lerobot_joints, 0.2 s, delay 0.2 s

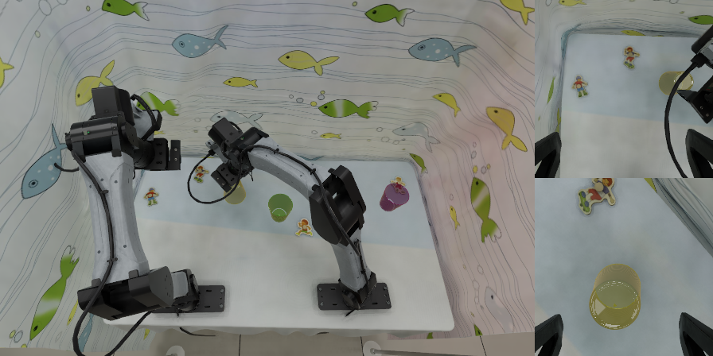R joints 45 119 104 -55 0 0, 338 111 132, 24 23 -94, 71 -70 0, 88. L joints 13 78 98 -85 6 11, 274 273 314, 44 -1 -90, 1 -100 2, 98. Camera -108 27 891, 50 -2 -87, -2 -100 2
{"right_j1.pos": 45.4, "right_j2.pos": 118.6, "right_j3.pos": 103.6, "right_j4.pos": -55.3, "right_j5.pos": 0.2, "right_j6.pos": -0.2, "right_grip.pos": 90, "left_j1.pos": 12.7, "left_j2.pos": 77.8, "left_j3.pos": 97.7, "left_j4.pos": -84.7, "left_j5.pos": 6.1, "left_j6.pos": 10.5, "left_grip.pos": 100}

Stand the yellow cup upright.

{"right_j1.pos": 46.1, "right_j2.pos": 118.8, "right_j3.pos": 98.3, "right_j4.pos": -50.8, "right_j5.pos": 0.4, "right_j6.pos": 0.9, "right_grip.pos": 89, "left_j1.pos": 12.7, "left_j2.pos": 77.8, "left_j3.pos": 97.6, "left_j4.pos": -84.7, "left_j5.pos": 6.1, "left_j6.pos": 10.5, "left_grip.pos": 100}
